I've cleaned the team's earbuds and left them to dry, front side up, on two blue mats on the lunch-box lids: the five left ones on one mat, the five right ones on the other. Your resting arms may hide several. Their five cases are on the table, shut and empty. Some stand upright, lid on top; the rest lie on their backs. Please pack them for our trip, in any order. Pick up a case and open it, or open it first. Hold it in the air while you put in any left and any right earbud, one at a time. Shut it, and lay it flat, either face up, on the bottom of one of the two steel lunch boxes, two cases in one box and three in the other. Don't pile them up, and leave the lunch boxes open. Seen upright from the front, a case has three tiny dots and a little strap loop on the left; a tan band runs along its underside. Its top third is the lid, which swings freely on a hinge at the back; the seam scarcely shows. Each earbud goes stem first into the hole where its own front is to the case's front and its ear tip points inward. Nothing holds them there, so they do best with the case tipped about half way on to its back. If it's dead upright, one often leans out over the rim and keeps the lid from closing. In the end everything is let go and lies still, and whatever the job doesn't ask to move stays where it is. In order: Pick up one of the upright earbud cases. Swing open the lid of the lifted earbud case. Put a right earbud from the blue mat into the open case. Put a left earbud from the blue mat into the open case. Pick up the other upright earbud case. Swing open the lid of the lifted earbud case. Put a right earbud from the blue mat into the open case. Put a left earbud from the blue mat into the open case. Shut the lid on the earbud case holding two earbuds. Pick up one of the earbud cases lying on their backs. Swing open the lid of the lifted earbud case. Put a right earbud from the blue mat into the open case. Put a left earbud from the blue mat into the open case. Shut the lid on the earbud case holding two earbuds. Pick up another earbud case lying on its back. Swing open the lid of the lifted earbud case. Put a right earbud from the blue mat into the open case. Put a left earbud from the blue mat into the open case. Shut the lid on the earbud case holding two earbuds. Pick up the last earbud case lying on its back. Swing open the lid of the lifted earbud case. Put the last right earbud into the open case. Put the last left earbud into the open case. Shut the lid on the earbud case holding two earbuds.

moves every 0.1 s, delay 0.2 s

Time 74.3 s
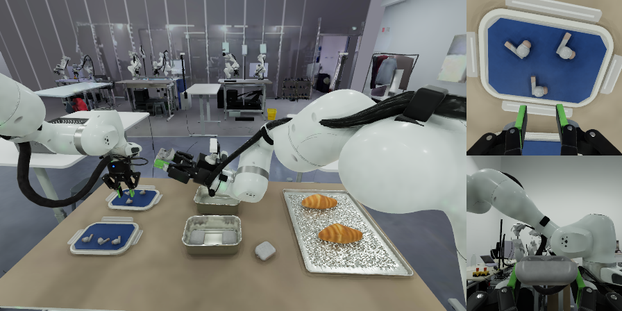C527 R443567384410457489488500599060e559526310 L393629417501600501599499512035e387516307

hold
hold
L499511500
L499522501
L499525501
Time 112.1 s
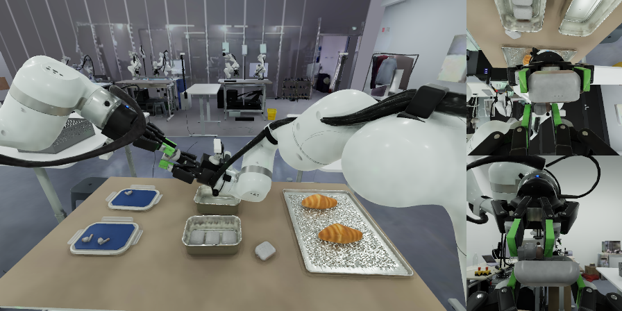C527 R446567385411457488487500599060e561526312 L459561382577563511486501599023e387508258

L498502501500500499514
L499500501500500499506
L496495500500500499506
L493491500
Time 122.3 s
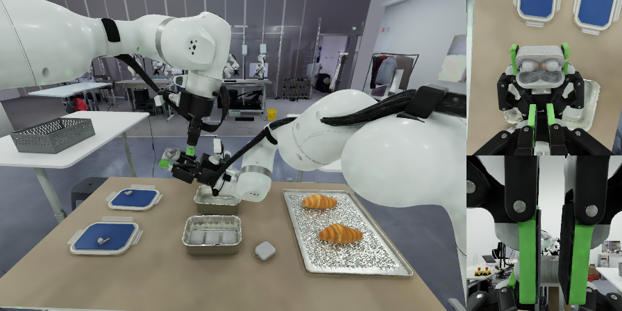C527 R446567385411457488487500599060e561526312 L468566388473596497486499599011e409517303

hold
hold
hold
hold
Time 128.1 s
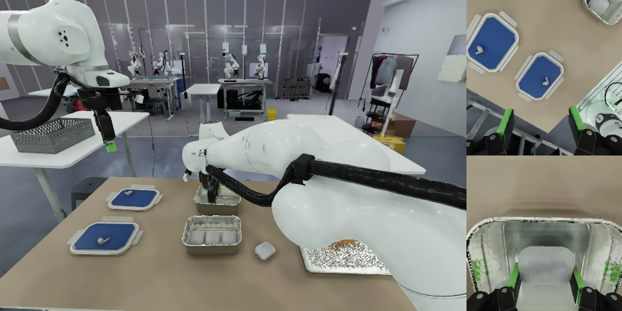C527 R481639421501600500507500600064e542549319 L410563387501600500561500421066e389507270

R501467499 L519507496
R502458499 L538515492
R518450497 L557523489
R532447495 L559525488
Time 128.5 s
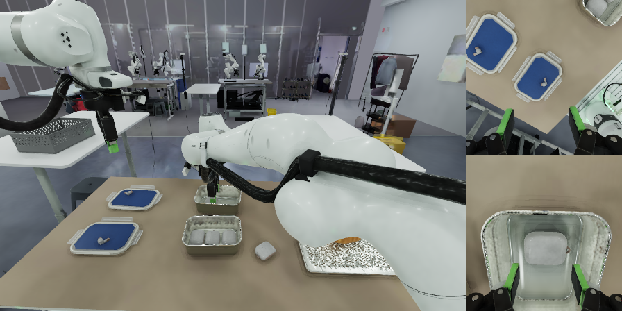C527 R481630421501600501506499600066e544545318 L414564386501600500561499421066e390507270

R548455491499499501510 L560526488
R553464489499498501510 L560526488
R559477487499498500508 L559526489
R560479488 L559526489
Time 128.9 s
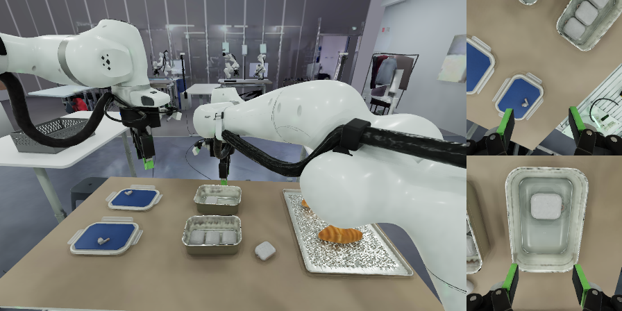C527 R496609419500600500506500600073e552533313 L440574380500600500561500421066e393507271

R562483486 L559527489
R563486486 L559528489
R564490486501498500500 L558528490
R563491486 L557529490
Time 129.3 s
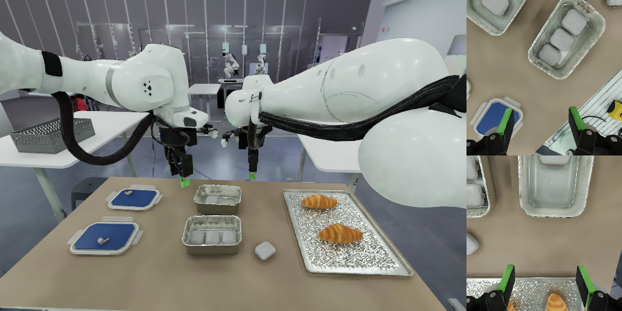C527 R521600414501600499505501600076e566520304 L465586375501600500561499421066e397508277

R563493486 L557530490
R564494486500499500500 L557530490
R564496487 L556532491
R564496486500498500500 L556533491
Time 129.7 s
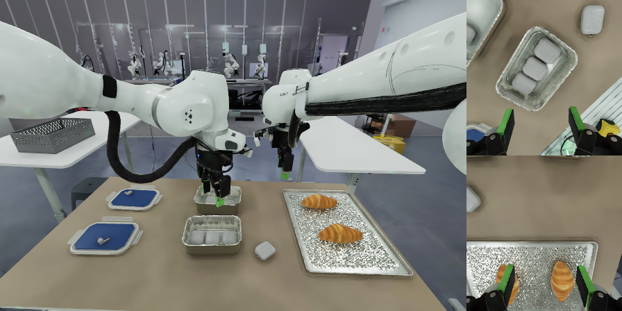C527 R549596409501600500504500600076e581512294 L489598370501600500561499421066e405511288

R563497486 L554536492
R564497486 L553538492
R562498487500498500500 L545543493
R561499488 L540547494
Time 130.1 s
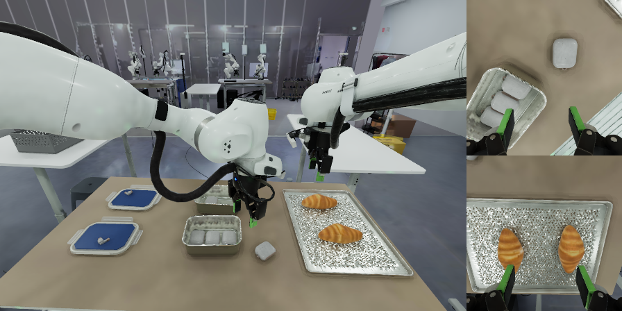C527 R573595404501600499502501600076e592509286 L510611366501600500561499421066e415517299

R540500492 L524535498
R520500496 L513521501
L502504502
hold
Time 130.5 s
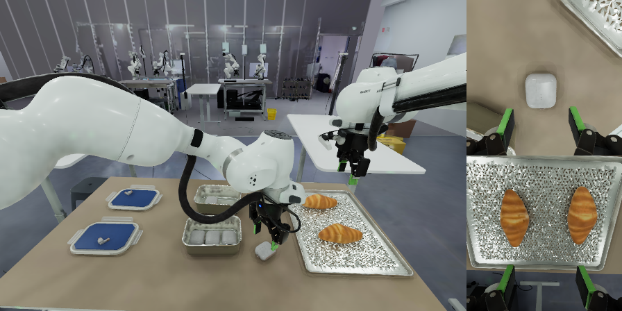C527 R597594398500600499501501600076e599508280 L526630363500600500561499421066e426527308

hold
hold
hold
hold
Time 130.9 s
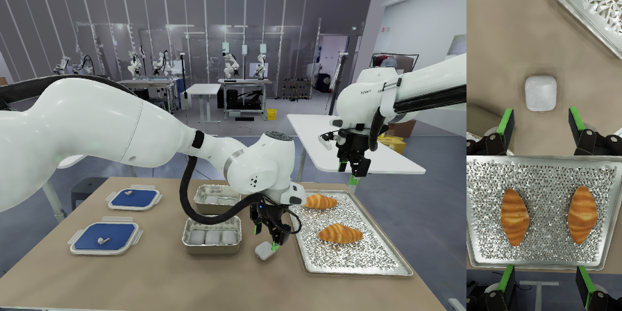C527 R597594398500600500500500600076e599508279 L527631363500600500561500421066e427528308

hold
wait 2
L500511501500501499500
L501522501
L502530501500502499500
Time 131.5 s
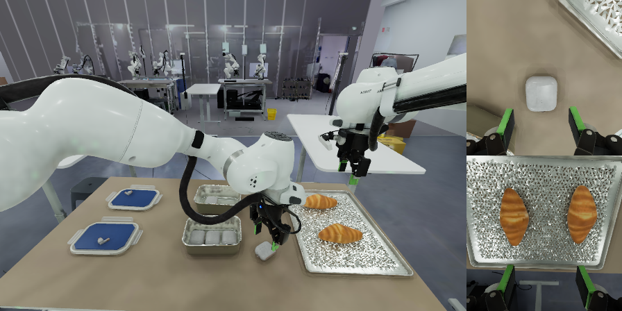C527 R598594399501600500500500600076e599508279 L526631363501600500561500421066e427528309

L503528502
L502516501
L501508500
L500502500500500500460
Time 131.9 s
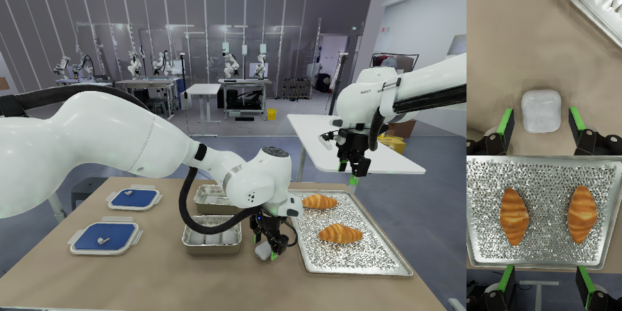C527 R598594399501600500500500600076e599508279 L527642363502600500560499420066e429531311

L500501500500500500460
R479495498497503509500 L500499501500500500460
R458490497494505517500 L501497500500500500460
R441485497490507523500 L497477501500502499460
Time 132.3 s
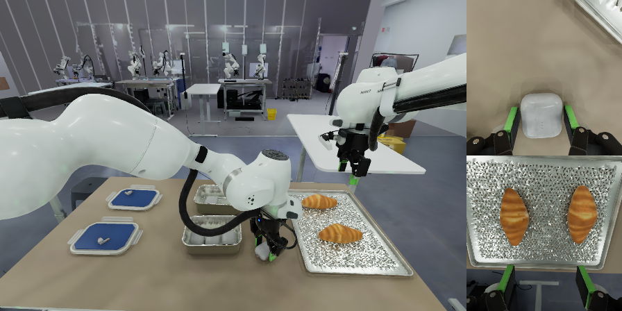C527 R596594398499600499501501600076e599508280 L527643363502600500560499420052e429531311

R436487498488508525500 L494457501500503497460
R434488498487508526500 L480442502501508492460
R434486497487507525500 L469445503502513489490
R433485496486507525500 L458454506503515485490
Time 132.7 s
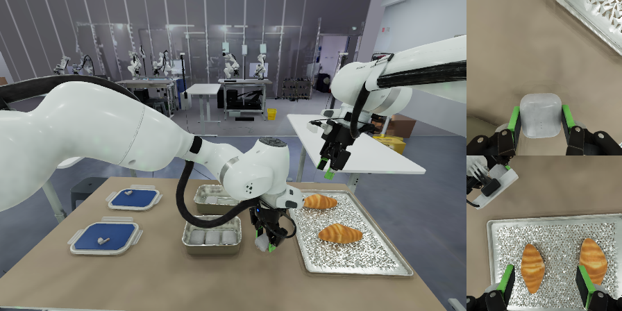C527 R572589396465593486509518598076e595509286 L526631365505600502556498417048e424526307

R434486497486507524500 L455456507504516483490
R434487497485506524500 L451458507506517482490
R435486497485506524500 L450460506506517483490
R463491499491504514500 L471477502503510490490
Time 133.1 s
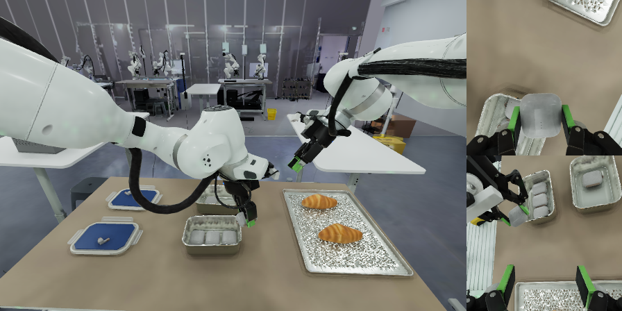C527 R543584394433570474507541591076e589511294 L509610368527596505535495407048e408512291

R463492499490503514500 L470477505505510489490
R448485495486503520500 L462471509508515486490
R431487496482503525500 L443459512510516482490
R432493498483503523500 L443460506510516483490
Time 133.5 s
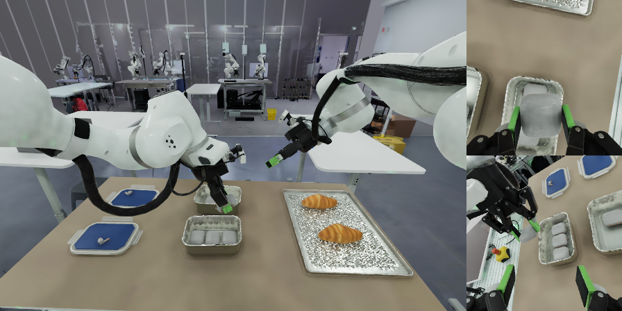C527 R523578392416544468499558582076e584514300 L494598371544589506517499401048e399508275

R436485496483502523500 L452464509512515484490
R437484495482501523500 L450465512513514484490
R435487496482500524500 L450462512512513485490
R435488497482500524500 L451461512512512485490
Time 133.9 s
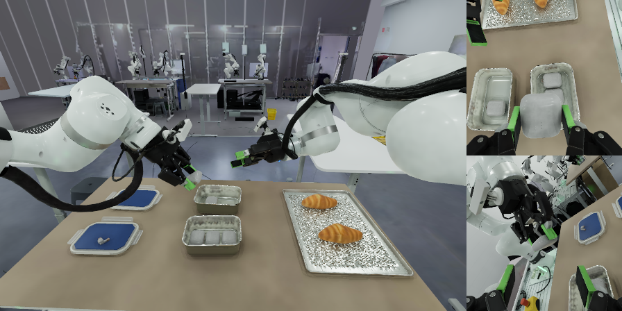C527 R495573390407504464478573565076e576519308 L471582377565575509497515401048e389507260

R436487496482498523500 L463463516508508490490
R436487494483497523500 L474464517505505494490
R451491495487498518500 L492476513502503499490
R466496497491499512500 L498490508
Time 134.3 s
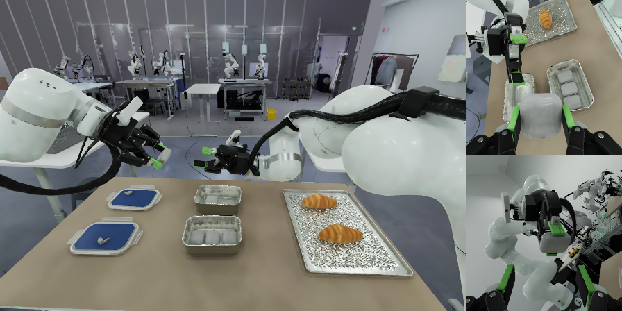C527 R467568387413463467451575544076e566528317 L452566382578561510488531406048e383508257

R489495500496499504500 L502499502
R498496501 L502497500
L501498500
hold
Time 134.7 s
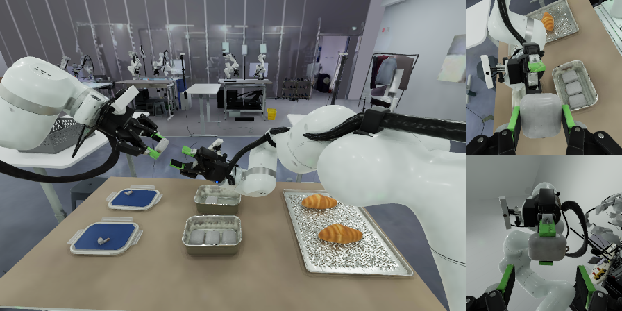C527 R455566386421446470439571535076e560535321 L450562385579561509487532406048e383508260

R498500497
R499500498
hold
hold
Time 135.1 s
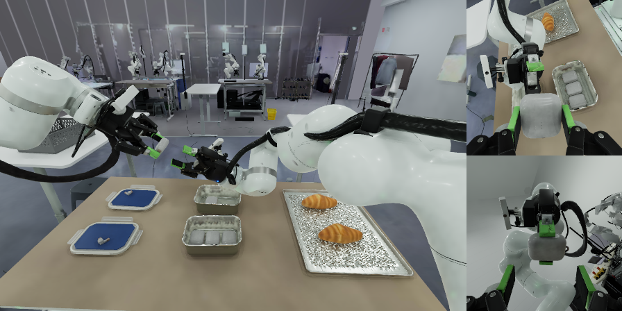C527 R456566386421447470439571534076e560535321 L450562385579561509487532406048e383508260

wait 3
R491496496501500500500
R482491492
R474486490
R475485492501501501500
R483489496
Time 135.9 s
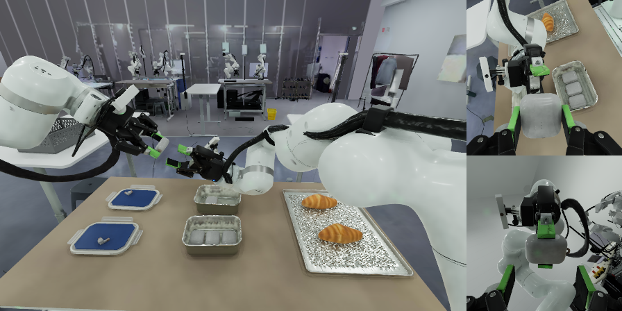C527 R451564383421448469439571535076e559534320 L451561385579561509486532406048e383508260

R489493498
R495497499
R498499500
R500499501500500500460
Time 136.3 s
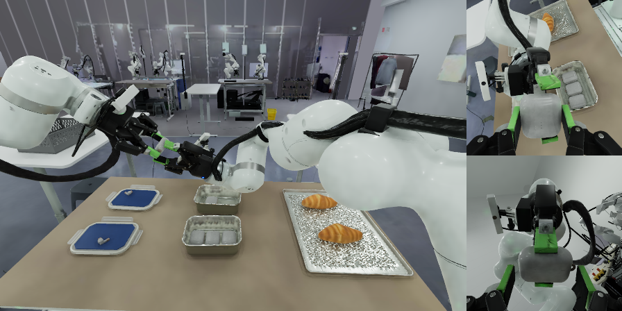C527 R445560381421447469439571536076e558533318 L451561385579561509486532406048e383508260

R500499501500500500460
R500499501500500500460
R500500501500500500460
R500501501500500500460 L498498499500500500514
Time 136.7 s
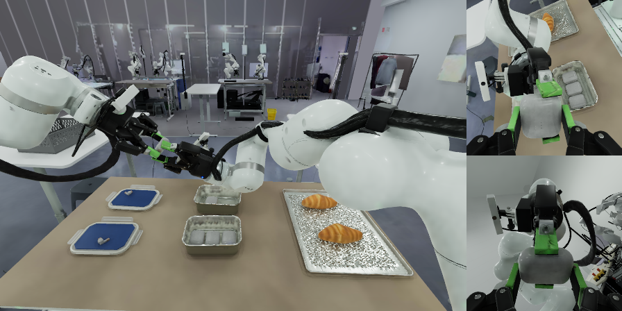C527 R444560381421447469439571536062e558533318 L451561385579561509486532406048e383508260

R500500501500500500460 L495496499500500500513
R500500501500500500460 L485487498499501500513
L477481498497503501508
L487485508489513507500
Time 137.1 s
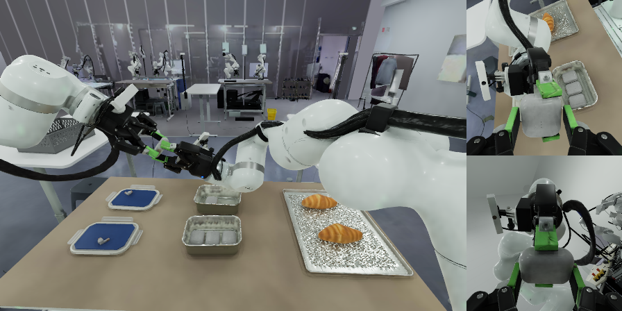C527 R444560381421448469439571536060e558533318 L449560385579561509486532406057e384508261

L503494519482522512500
L514501527482521511474
L512502521486516508474
L505498505494507504477
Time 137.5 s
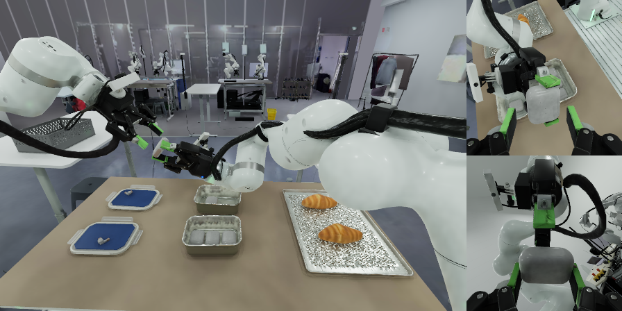C527 R444560381421448469439571536060e558533318 L447557388572568482465513407060e387508277

L504499501499502502486
L505502504501499500495
L507502508
L509502511
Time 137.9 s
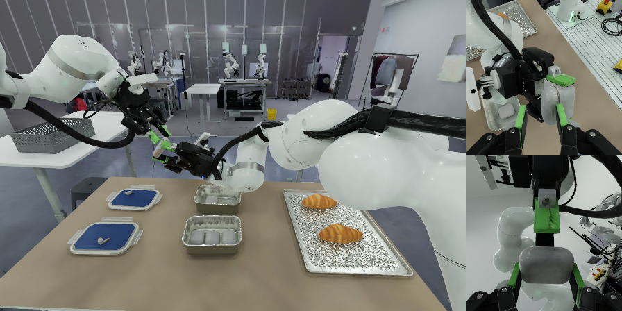C527 R445560381421448469439571536060e558533318 L449557392565569469455503411035e392511295

L510503511
L511505507
L511505506
R501502500 L507502506
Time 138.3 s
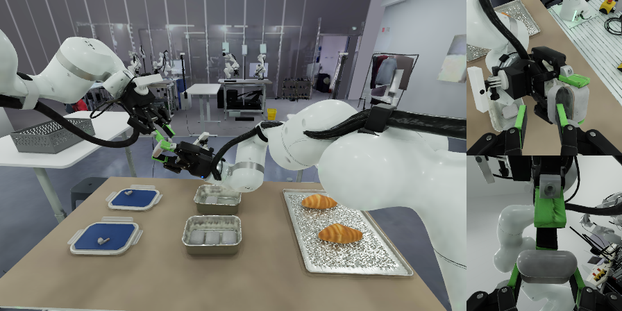C527 R444559381421447469439570536060e558533318 L452558396565569469455503411036e393512298

L504500508
L484497509495492507500
L466496507490484513500
L453500507488476520500
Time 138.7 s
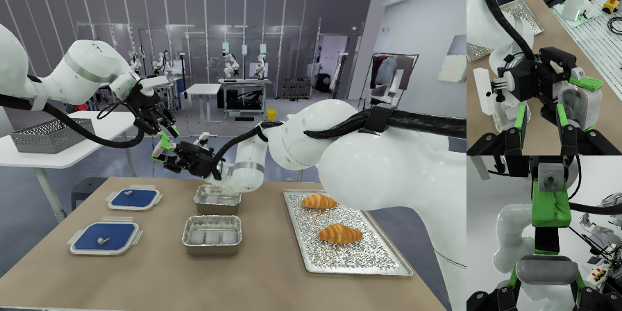C527 R444560381421448469439571536060e558533318 L454559398565570470458500409036e393513300

L455508508485471523500
R500504501511509502490 L460518513486468524500
R501507502521517503490 L462523517488466524500
R501509502524521503490 L464526519490464523500
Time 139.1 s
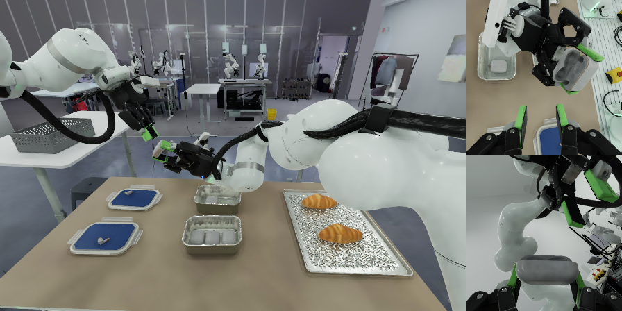C527 R444560381420448469439569540060e558533318 L435561402553582477498474403036e392513299

R501508502526521503490 L466528518492463522500
R500510502526521503490 L467531520494462520500
R501510503526521503490 L469532520496462520500
R501509502526522503490 L472534520498461519500
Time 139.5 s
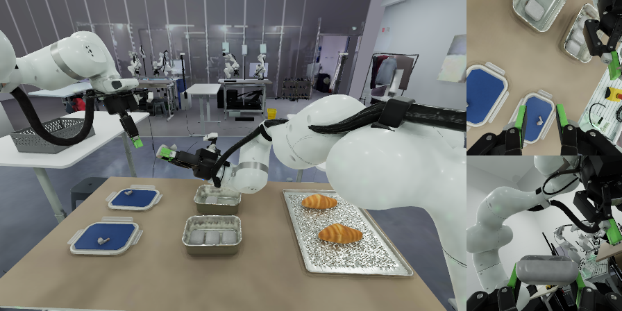C527 R445563383415453476454544577060e559530315 L419572409533593487557469424036e392513300

R501509502526522503490 L473535521500460518500
R500506502520516502490 L474536520502460515500
R500505501513511502490 L474536520503460514500
R500502501506505501490 L477538519502460509500
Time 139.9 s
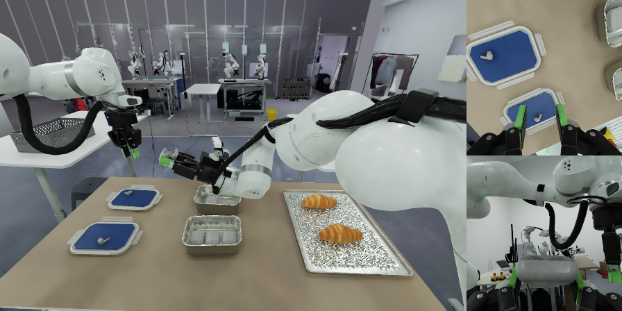C527 R446566384411457486480508598060e559527311 L406586418512599496596488473036e394514302

L479539519501460505500
L479540519501460502500
L481539519501460501500
L485541517501462500500
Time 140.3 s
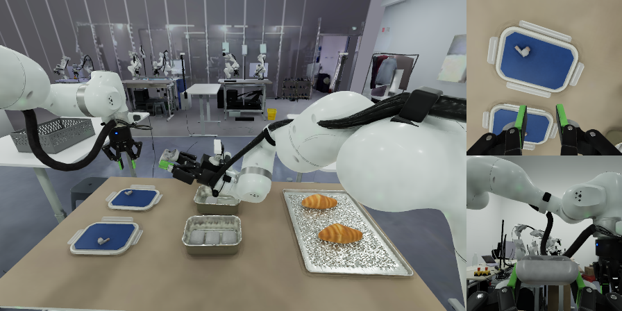C527 R446568385411456488487499599060e559527311 L397601424500600501596499526036e395516306

L486543515501464500500
L490545513501475500500
L493547510501485500500
L497527506501494499500
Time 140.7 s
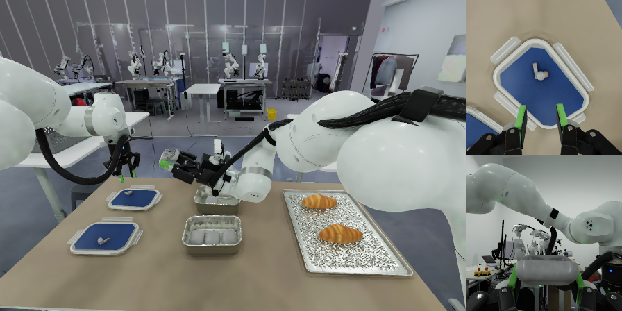C527 R446567385411456488487499599060e559527311 L389621432499600501563500578036e398522316

L499507503
L501493500
L500496499
hold
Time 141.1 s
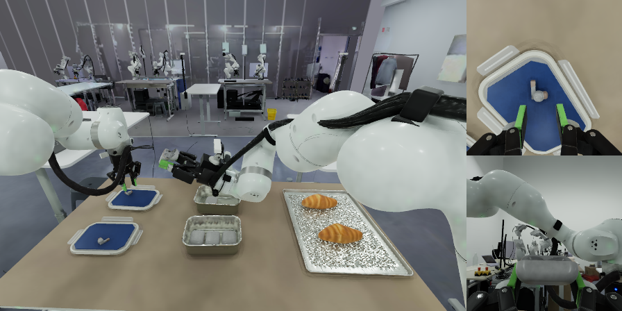C527 R446567385411456488487500599060e559527311 L387631434499600501556499583036e399526321

hold
hold
hold
hold
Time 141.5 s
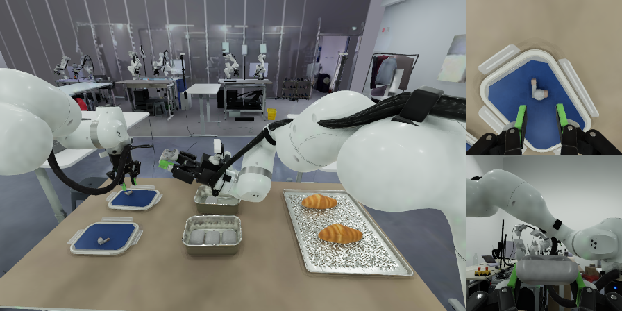C527 R446567385411457488487500599060e559527311 L387630434499600501556499583036e399526321

L500511499
L499521499
L500525500
L501519501
L501507501
L500502500
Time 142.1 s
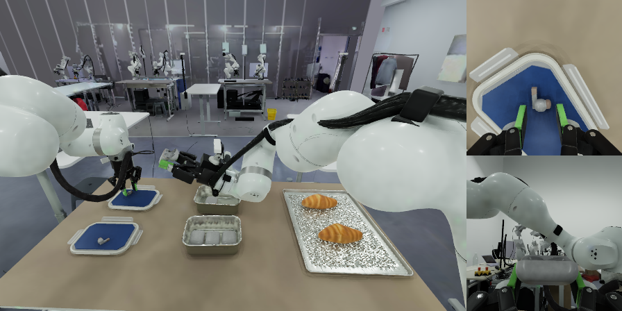C527 R446567385411457488487500599060e559527311 L387637433499600501556500583036e400527322

L500500501500500500464
L500501500500500500464
L500499500500500500466
L500498500500500500475
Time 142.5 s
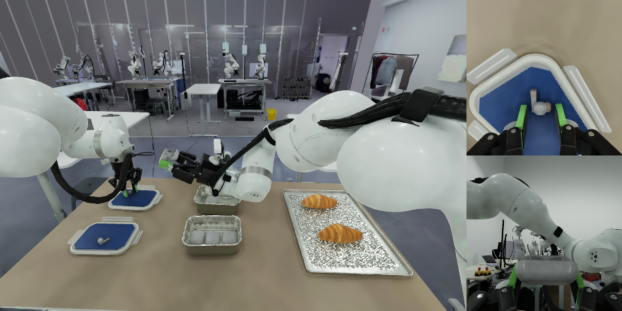C527 R446567385411457488487500599060e559527311 L387638433499600501556500583029e400528323

L503476498500500497476
L505454495500500493477
L511437486501501486476
L514439480502500481490
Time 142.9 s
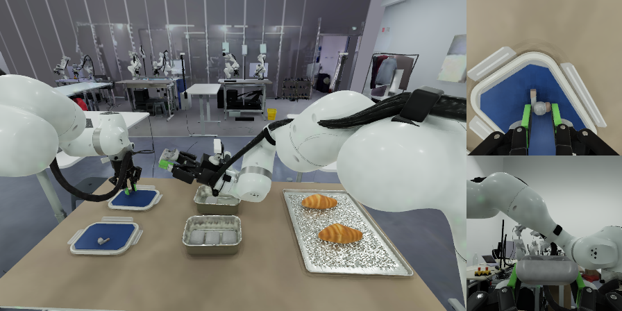C527 R446567385411457488487500599060e559527311 L388633433501600502556498583023e399526321

L523446474502499477490
L527447472502499477490
L530448469501496477490
L531451467499492476490
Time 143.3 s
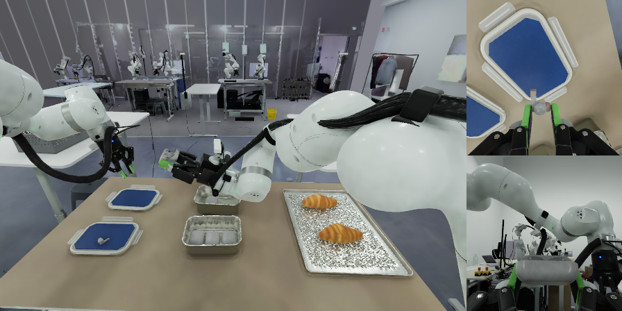C527 R446567385411457488487500599060e559527311 L396607425529596505552480583023e392516307

L534454465495488475490
L535454466492486476490
L538456466491486478490
L540457465490486479490
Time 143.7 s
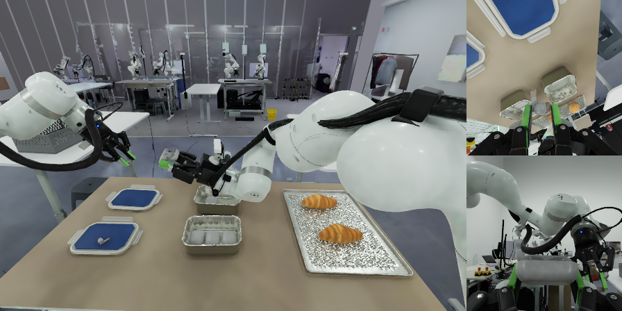C527 R446567385411457488487500599060e559527311 L409586412559580508530468590023e386510290

L543461464488487485490
L544463465487488491490
L548466469486488496490
L550470469486488497490
